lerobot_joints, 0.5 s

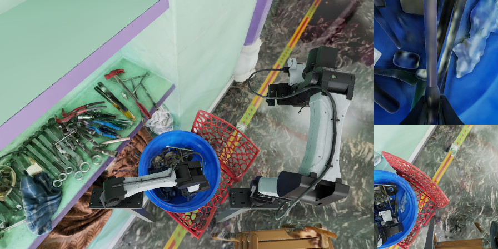R joints -13 76 99 -84 -6 -11, 273 -325 306, 47 0 -88, -1 -100 -1, 98. L joints -73 195 101 5 -19 -87, 143 -17 -433, 31 7 -95, 24 -97 1, 12. Camera -146 6 868, 49 -1 -87, 0 -100 1
{"right_j1.pos": -13.4, "right_j2.pos": 76.5, "right_j3.pos": 98.7, "right_j4.pos": -84.4, "right_j5.pos": -6.2, "right_j6.pos": -11.1, "right_grip.pos": 100, "left_j1.pos": -73.3, "left_j2.pos": 194.5, "left_j3.pos": 100.8, "left_j4.pos": 5.3, "left_j5.pos": -18.7, "left_j6.pos": -87.0, "left_grip.pos": 13}

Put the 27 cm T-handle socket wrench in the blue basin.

{"right_j1.pos": -13.4, "right_j2.pos": 76.5, "right_j3.pos": 98.7, "right_j4.pos": -84.4, "right_j5.pos": -6.2, "right_j6.pos": -11.1, "right_grip.pos": 100, "left_j1.pos": -70.4, "left_j2.pos": 199.6, "left_j3.pos": 104.2, "left_j4.pos": 6.0, "left_j5.pos": -11.5, "left_j6.pos": -83.4, "left_grip.pos": 6}
